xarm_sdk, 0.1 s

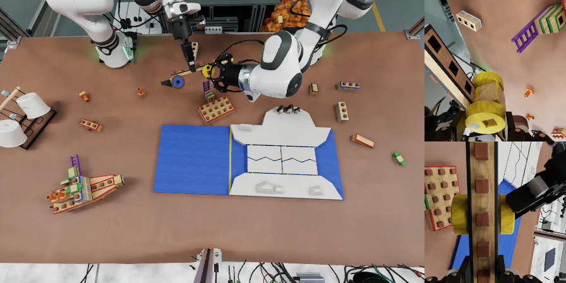R 280 -63 262, 70 24 -67, 63 23 74, 32. L 300 11 270, -53 -68 -51, 77 -14 -62, 48. Camera 826 30 936, -33 -2 -94, 0 100 -2
right.set_servo_cartesian([280.2, -62.8, 261.9, 132.0, 0.6, 109.5])
right.set_gripper_position(304)
left.set_servo_cartesian([300.5, 10.9, 270.3, -129.4, 36.6, 116.0])
left.set_gripper_position(458)

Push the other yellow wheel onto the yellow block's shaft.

right.set_servo_cartesian([281.3, -60.1, 264.9, 131.8, 0.5, 109.6])
right.set_gripper_position(0)
left.set_servo_cartesian([300.1, 10.7, 271.2, -129.0, 35.9, 115.2])
left.set_gripper_position(556)
